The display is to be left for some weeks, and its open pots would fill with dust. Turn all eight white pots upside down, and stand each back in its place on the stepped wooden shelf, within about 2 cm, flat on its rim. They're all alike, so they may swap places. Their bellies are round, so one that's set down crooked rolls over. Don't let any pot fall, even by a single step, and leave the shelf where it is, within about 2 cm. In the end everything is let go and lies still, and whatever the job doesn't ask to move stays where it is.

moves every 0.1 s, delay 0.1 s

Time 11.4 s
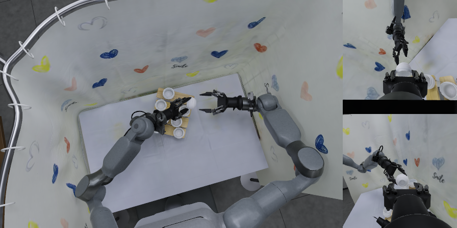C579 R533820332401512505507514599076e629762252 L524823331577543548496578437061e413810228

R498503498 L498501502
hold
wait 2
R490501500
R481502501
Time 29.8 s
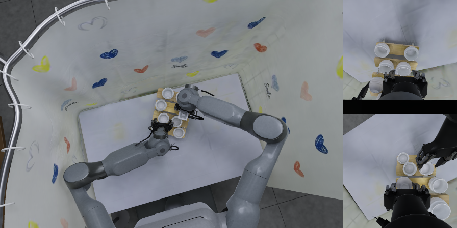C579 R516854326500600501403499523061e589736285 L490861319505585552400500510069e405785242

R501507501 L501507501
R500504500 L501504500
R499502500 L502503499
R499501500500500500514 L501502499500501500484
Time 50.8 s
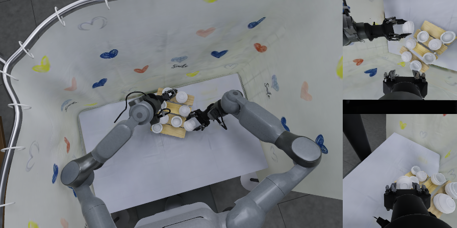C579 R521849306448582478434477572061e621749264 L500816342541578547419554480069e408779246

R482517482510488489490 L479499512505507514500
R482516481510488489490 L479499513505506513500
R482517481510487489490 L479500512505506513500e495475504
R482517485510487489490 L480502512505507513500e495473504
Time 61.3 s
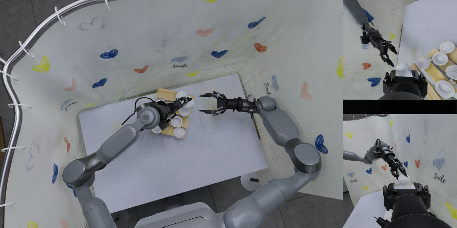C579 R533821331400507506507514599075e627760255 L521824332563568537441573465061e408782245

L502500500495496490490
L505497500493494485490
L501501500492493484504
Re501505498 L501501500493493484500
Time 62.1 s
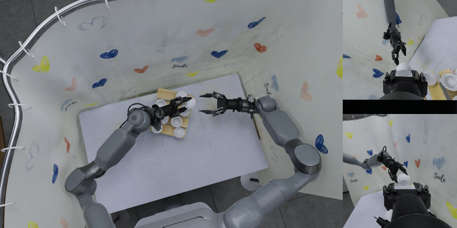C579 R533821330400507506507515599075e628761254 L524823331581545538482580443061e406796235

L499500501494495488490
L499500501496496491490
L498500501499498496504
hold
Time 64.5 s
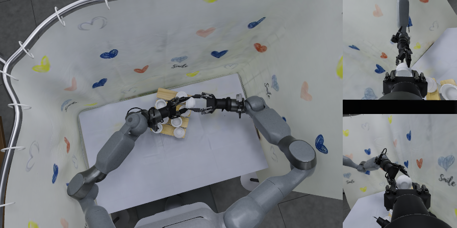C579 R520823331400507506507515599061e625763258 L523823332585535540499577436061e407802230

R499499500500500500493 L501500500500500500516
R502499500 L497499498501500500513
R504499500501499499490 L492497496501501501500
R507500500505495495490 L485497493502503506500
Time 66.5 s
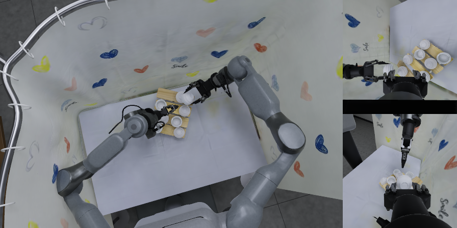C579 R517823336436573474442478579061e607747276 L502825323551577537426562473072e397780238

R476502503511488488490e471475515 L490512501506506513500
R473503503511488489490e467473515 L489514501505506513500
R475503503511487488490 L487516502505506514500
R475505503510487488490 L486516503506506514500
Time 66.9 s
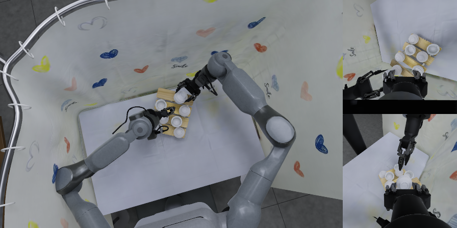C579 R509825338454586477427478564061e595739282 L497830324539583540413548485072e397776240

R473505503510488488490 L486517503506506514500
R475508504511488488490 L486518504505506514500
R477510504511487488490e461481508 L488518505505506514500
R482513504510489489490e463483506 L489518507505505513500
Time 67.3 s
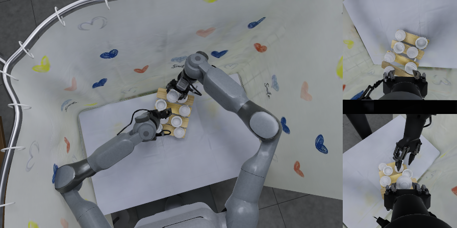C579 R500828340473595484414484548061e582733287 L491837326525586545405530497072e399775241

R488512505508490490490 L492516506504504511500e507505504
R492510504506492492490 L494513505503503509500e506505503
R494510504506493494490 L496511503502503507500
R496509503505494494490 L497509503502503507500
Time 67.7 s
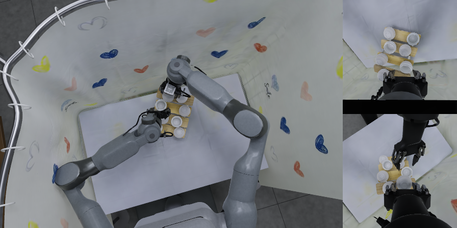C579 R496833342487599493407491535061e570729289 L488842329515586550401515504072e401775243

R498508501504495495490e484493500 L497507503503502506500
R497507502504495495490e485492500 L498506503502502506500
R499505503504496495490 L498506502501502505500
R498504502504495496490 L500504502502502505500
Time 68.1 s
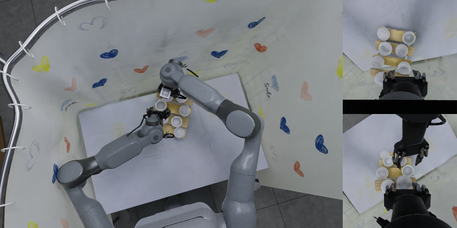C579 R495836343495600498404496528061e565727289 L487845330509585552400506507072e403775245

R500505503505495495490 L499505503503502506500
R499503501503497497490 L501503501502502504500
R498501499 L499502500
hold
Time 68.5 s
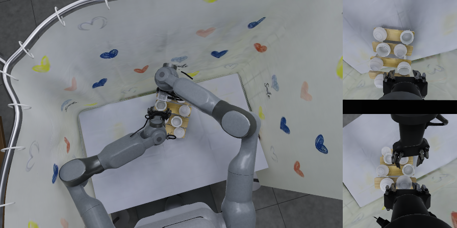C579 R495838344500600503403500523061e562727289 L487846331506584554401500510072e405775246

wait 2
R501507505 L499507505
R501514510 L500514510
R502517509 L501517510
R502517506 L502516507
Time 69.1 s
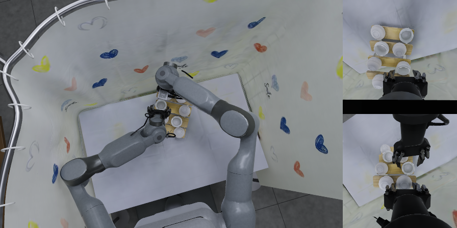C579 R495840346500600503403499523061e561728290 L486849334505583555401500510072e406776247

R501511503 L501511505
R501508501 L501508502
R500505501 L501504501
R500503500 L501503500
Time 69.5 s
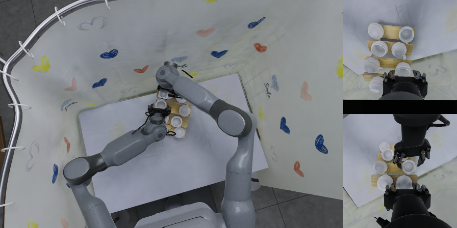C579 R495844348500600503403499523061e560731290 L486853336505584555401499510072e408777247

R500502499500500500514 L502501499499500500482
R500502499500500500509 L502501499499500500482
R500502499500500500506 L502501500500500500488
L501501500500500500494
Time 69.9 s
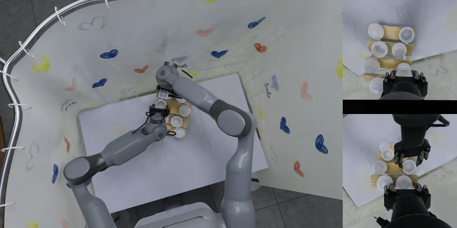C579 R495844348500600503403499523069e560731290 L487853336505584554401499510060e408777247

R500495497 L501495496500500499494
R499489494 L500488492500500499493
R498479491499500500500 L498479488500499499504
R497474489499501501500 L499473486
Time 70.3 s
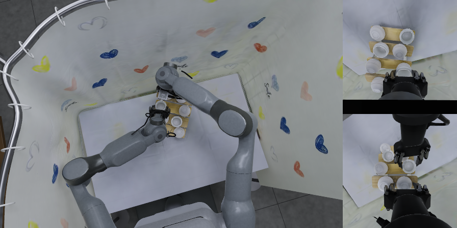C579 R495842346500600502403500523069e561729290 L487851333505584553400500510060e406777247

R499472490496505506500e520490496 L503471485498498493500
R503472489492509510500 L505472486496496488500
R511477494491512512500 L505477492495495487500
R514482496490512512500 L511482495495495486500
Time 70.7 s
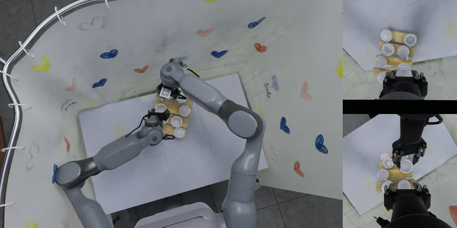C579 R495832341491599494405493531069e568726288 L488841327513586549401512505060e402774244

R521486498490512512507 L514487499495494486500
R525488500490512512507 L516490499494494486500
R531490499490512512505e537504490 L518490500494495486500
R533490499490512512500e536504488 L520488501494495486490
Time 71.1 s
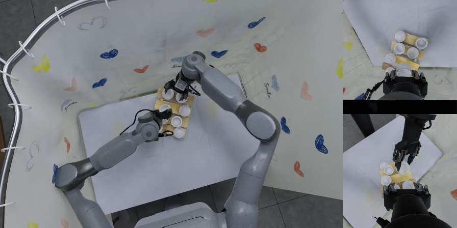C579 R502826339472594483414483548075e582729285 L494835325527586543405532496060e400776242

R536489500490512511500 L521489501494494486504
R535489500490513512500 L521489501494494486500
R534492500490513512500 L520490501494495486500
R534494498490512512500 L519490502494495486500
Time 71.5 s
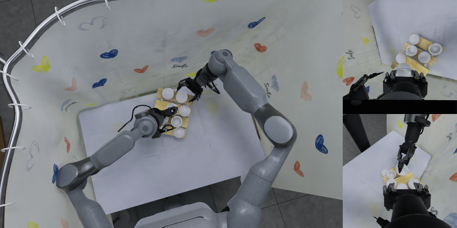C579 R514821338453585476427478564075e596732280 L503831325541583538414549485060e402779242

R532496498490512512500 L517492503494494486500
R531497498489512512500 L516492503494494486500
R528500497489512511500 L515493503494494486500
R525502497490513511500 L514494504494494486500
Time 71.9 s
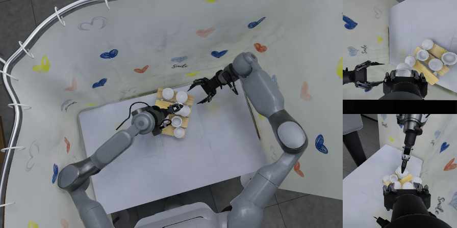C579 R526819336435571473442477578075e607738275 L510827326554576534427564474060e403783241

R521503495490512512500 L513496504494495486500
R520504494489512512500 L511497505494495486500
R517506493489512511500 L510497505494494486500
R515506493489512511500 L510497505494494486500
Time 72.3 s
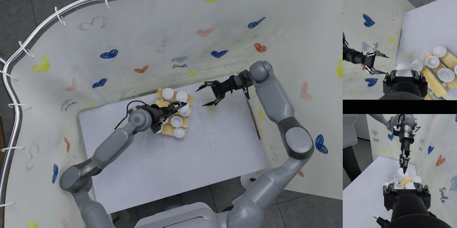C579 R533819335419554476461481590075e615745269 L515825327567567533444574463060e404788239

R511506492489512512500 L510498505493495486500
R509507492489511511500 L509498506493494486500
R505506493489511511500 L508498507494494486500
R501505494489511511500 L508499505494495486500
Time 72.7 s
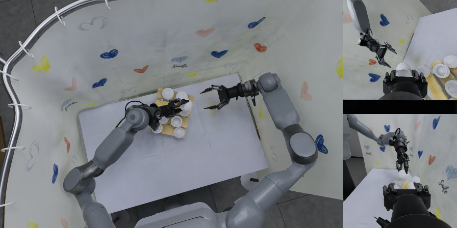C579 R536820332408536484479490597075e620750264 L519824329577555533463579452060e406794237

R501505494493507506500 L504500503496497492500
R499504496494507506500 L504499503496497492500
R495500498492509509500 L506496504496496489500
R497504496493506507500 L503501502496496491500
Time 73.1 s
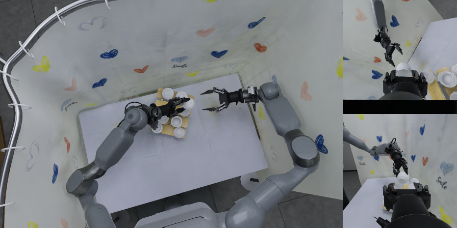C579 R535820332403523492492499600075e623754261 L522823331582546534478580445060e407799234

R497504497493506507500 L502500501496497491500
R495501499492509510500 L503497503495496489500
R497503497493507507500e506510491 L502500502496496492500
R499503497495504504500e505509492 L502500501497497494500
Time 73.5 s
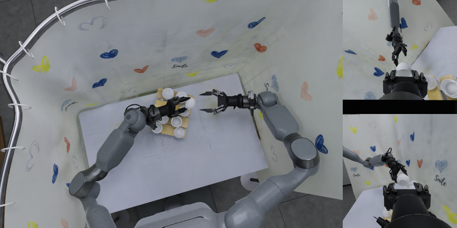C579 R533821331401511501502509600075e625757259 L523823331586536535492579439060e409803231

R498499500496505505500 L502497501497498493500
R499501499497504504500 L501498501499499496500
R500502498
hold
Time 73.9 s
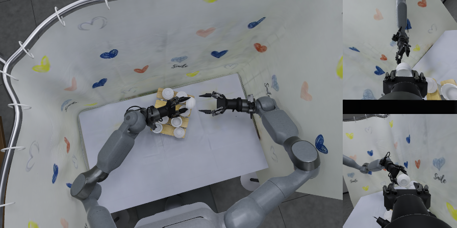C579 R533822331400505506507514599075e626759257 L523823332587532536498577436060e409805230

hold
hold
R490500502
R480501502
R471501500
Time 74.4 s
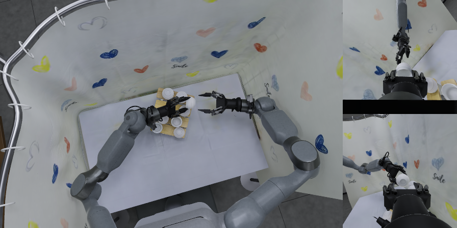C579 R531822332400505507508514599075e626759258 L523823332588532537499577437060e409805230

R469500500
R477499499500498500495
R485499498500498500495
R493500500500500500493
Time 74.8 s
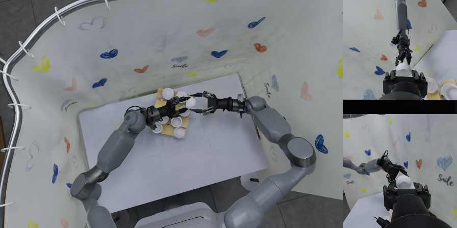C579 R521822332400505506507515599073e623760261 L523823332588532537499577437060e409805230

R496500500500500500495
R499500499500499500483
R499500500500499500485e502505497
R499500500500500500490e503506496
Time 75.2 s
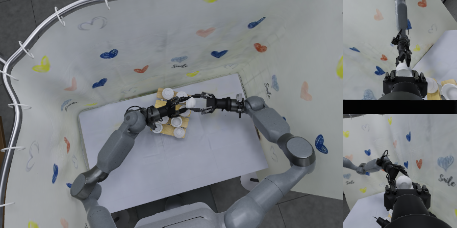C579 R520822332400505506506515599062e623760261 L523823332588532537499577437060e409805230

R500500500500500500493
R500500500500500499493 L501500499499500500517
R500500500500500499493 L500500499499500500517
R502499500 L495499498500500501512
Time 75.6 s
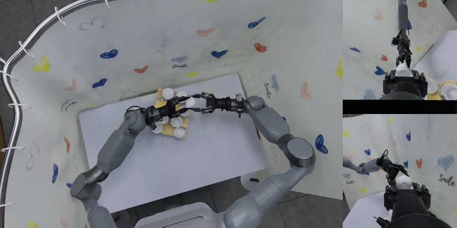C579 R520822332400506506507515599061e623761260 L523823331588531536499577436069e409805230

R505499500501499499490 L490499497
R507501499505495495490 L484498494503501506500
R508501500508492491490 L481497492506502511500
R507499502510490490490 L481496490508503513500
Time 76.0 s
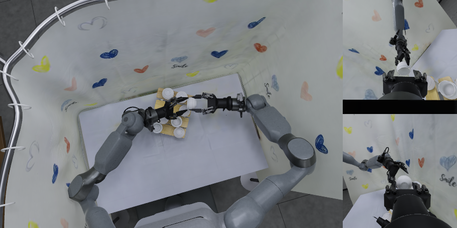C579 R522823331401511501502510599061e623760260 L520822329586535536493579439076e406804228

R505499501511489489490 L483499487508504514500
R501500502511489488490 L488502486508504515500
R497499502511489489490 L493503487508504515500
R493499502511489489490e492495509 L498505486508504514500
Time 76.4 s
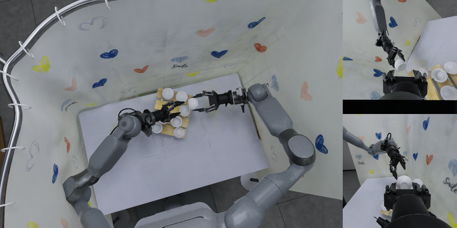C579 R524825330405528488487497599061e621757263 L514822324580548537473582450076e400798228

R491501501511488488490 L498507486508504514500
R489499502511488489490 L499508485508504515495
R487499502511489489490 L499508486508503515495
R486500501511489489490 L501508485508504514500
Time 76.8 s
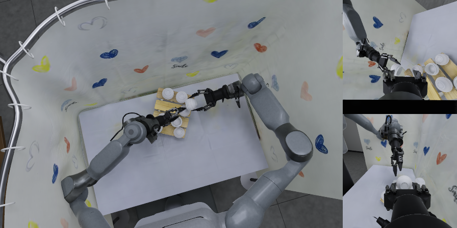C579 R521827330414546478469486594061e617754268 L514825319570559539453580462073e398794229

R484501500511488489490 L500509485508504514500
R482502500511488489490 L499510487508504514500
R479502500511488489490 L500511487508504514500
R477502499511488489490 L500512488508504515500
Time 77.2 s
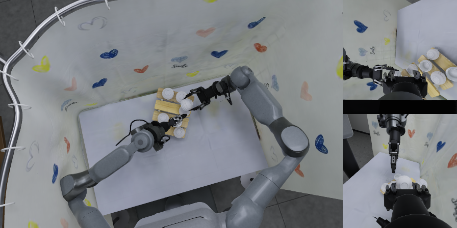C579 R516829329428564473451479584061e611749273 L514829314559568544435572475072e397792231

R475503499511488489490 L500513488507504514500
R472505498511488489490 L499515490507504514500
R470506498511488488490e470480517 L497517491508504514500
R469507497511487488490e466480517 L497518492508504514500
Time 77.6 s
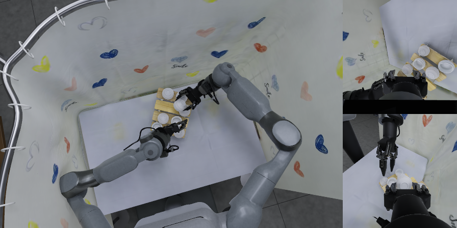C579 R507832329444579474434478572061e603744279 L513835310547574549420559487072e399790234

R469507497511487488490 L495521492507503514500
R468509497511488489490 L494521494508504514500
R467510497511487489490 L493521495508504515500
R470512498511487488490 L493521497507503515500
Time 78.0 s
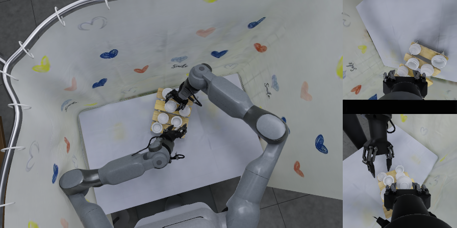C579 R497836328464591479419481556061e589737285 L511843307534576556409542499072e401789236

R473513499511488489490 L494520499507504514500e510505505
R482507499506492494490 L494514501504502508500e505505501
R487508501505493494490 L495514501503501507500
R491512506507493493490 L495513505505502509500
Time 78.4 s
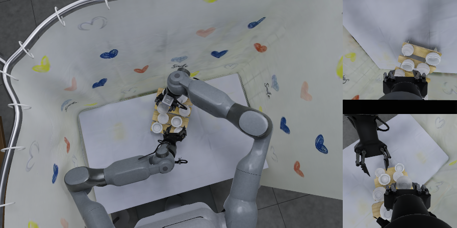C579 R489841328479597485410486542061e575734289 L509850307524575562404526506072e405790239

R488512502507493493490 L496514504505502509500
R492507501504496496490 L496508504503501506500
R494507501504495496490 L497507503502501505500
R496508504505495495490 L496506505503501506500
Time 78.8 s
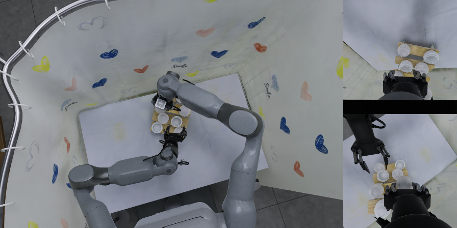C579 R486844329488599492406492534061e568734290 L508854308519573565402516510071e408790241

R494508501504495496490 L497507503503501506500
R495507502504495496490 L497505504503501506500
R496507503504496496490 L496505503503501506500
R496506502504496496490 L497504504503501506500
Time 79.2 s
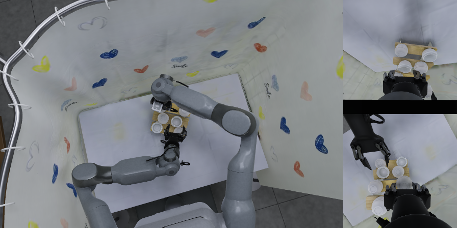C579 R486847330495600497404496527061e563733291 L508856309514572568401507513071e410790242

R498506502505495496490 L498505504503501507500
R498504501503496497490 L498503503503500504500
R496502499 L498502502e500504498
R497500501 L497501501
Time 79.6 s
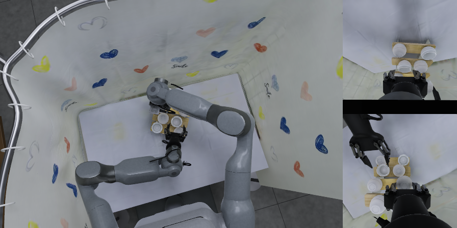C579 R486849331500600501402500522061e559733291 L508857310511569571401501515071e413791244

R498500501 L496501501
L496501501
L496501501
L497500501
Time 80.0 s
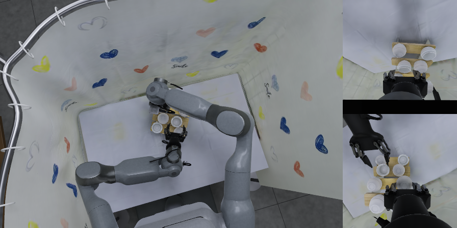C579 R485849331500600501402500521061e558733291 L508857310511569571401500514071e413791243

hold
hold
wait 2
R501507504 L501507506
R502514508 L502514512
